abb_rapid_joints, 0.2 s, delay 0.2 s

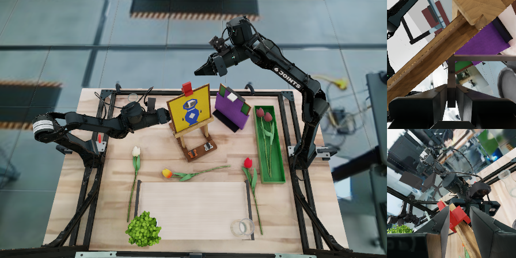R joints -39 109 117 -39 -54 21, 206 -1 389, -29 91 -30, 73 1 -69, 22. L joints 25 84 28 49 4 -60, 155 79 200, 35 -94 -7, 43 22 -87, 10. Camera -311 7 1040, 42 1 -91, 1 -100 0
T_ROB_R: MoveAbsJ [-39.0,109.2,116.7,-38.6,-54.1,20.6], vmax, fine, tool0;
T_ROB_R: g_MoveTo 22.0;
T_ROB_L: MoveAbsJ [25.2,84.0,28.0,49.4,3.7,-59.7], vmax, fine, tool0;
T_ROB_L: g_MoveTo 10.0;

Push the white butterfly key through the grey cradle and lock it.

T_ROB_R: MoveAbsJ [-32.3,101.8,114.6,-49.0,-37.9,-16.3], vmax, fine, tool0;
T_ROB_R: g_MoveTo 26.0;
T_ROB_L: MoveAbsJ [25.2,84.0,27.9,49.4,3.8,-59.7], vmax, fine, tool0;
T_ROB_L: g_MoveTo 0.0;
